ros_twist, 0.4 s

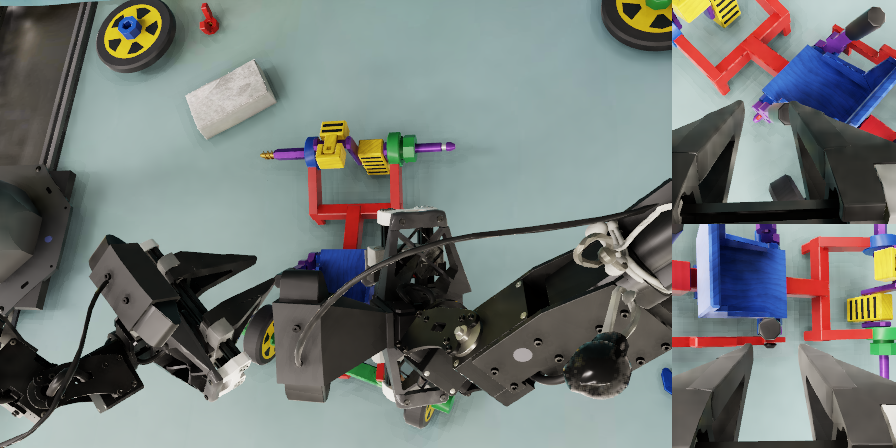R -85 -71 142, 42 52 -74, 87 -1 49, 24. L -81 58 135, 65 -51 -57, -68 -72 -13, 24. Camera -244 -205 707, 34 29 -89, 10 -96 -27

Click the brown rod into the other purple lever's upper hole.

right_twist: {linear: {x: -0.002, y: -0.002, z: 0.003}, angular: {x: 0.00, y: 0.00, z: 0.00}}
right_gripper: {position: 0.024}
left_twist: {linear: {x: 0.000, y: 0.000, z: -0.001}, angular: {x: 0.00, y: 0.00, z: -0.01}}
left_gripper: {position: 0.024}
